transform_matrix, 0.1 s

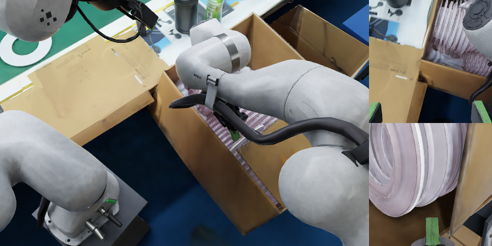R 387 74 66, -28 -63 -73, -7 -74 67, 0. L 344 371 396, 48 1 -88, 2 -100 -1, 90. Camera 35 -7 863, 33 26 -91, 62 -78 0
right matrix: 0.958 -0.074 -0.277 0.387 -0.239 -0.741 -0.628 0.074 -0.158 0.667 -0.728 0.066; gripper: 0.000
left matrix: 0.878 0.017 0.479 0.344 0.013 -1.000 0.013 0.371 0.479 -0.006 -0.878 0.396; gripper: 0.090

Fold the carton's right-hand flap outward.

right matrix: 0.958 -0.085 -0.274 0.377 -0.243 -0.747 -0.618 0.044 -0.152 0.659 -0.737 0.052
